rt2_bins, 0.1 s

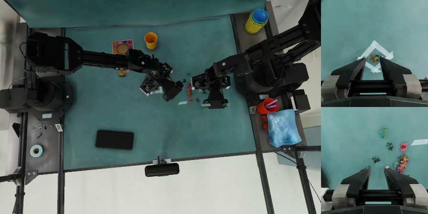R -27 -226 41, 1 1 -100, 7 100 1, 27. L 16 -13 22, -1 -2 -100, -64 77 -1, 29. Camera -271 -8 861, 21 -1 -98, -10 -100 -1

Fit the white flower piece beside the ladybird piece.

0 128 128 128 128 128 128 150 128 128 128 128 128 128 137
